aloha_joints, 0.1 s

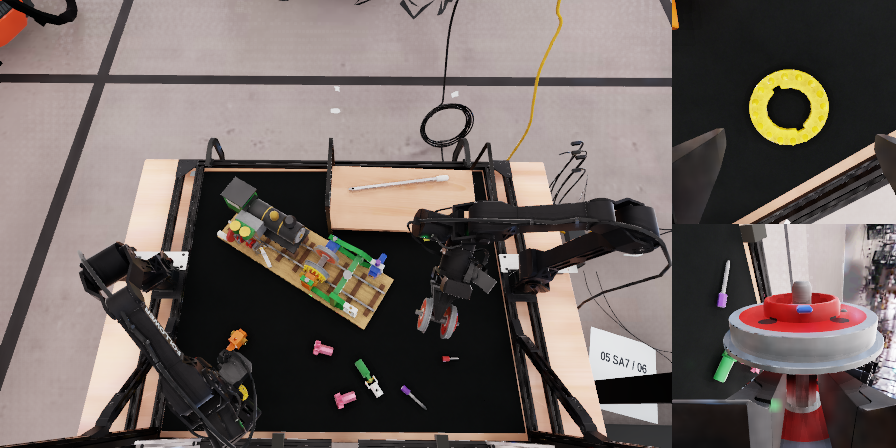R joints -7 75 50 -48 -61 -162, -120 -198 204, -85 25 -46, -45 10 89, 16. L joints -53 108 76 -57 -1 -107, -276 249 74, 0 -3 -100, -59 -80 2, 79. Camera -297 6 1043, 41 1 -91, 1 -100 -1
[-0.925, 1.892, 1.334, -1.001, -0.017, -1.860, 0.99, -0.126, 1.309, 0.876, -0.843, -1.069, -2.828, 0.20]

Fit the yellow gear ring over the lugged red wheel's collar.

[-0.926, 1.902, 1.331, -0.998, -0.002, -1.863, 1.00, -0.126, 1.309, 0.876, -0.843, -1.069, -2.828, 0.00]
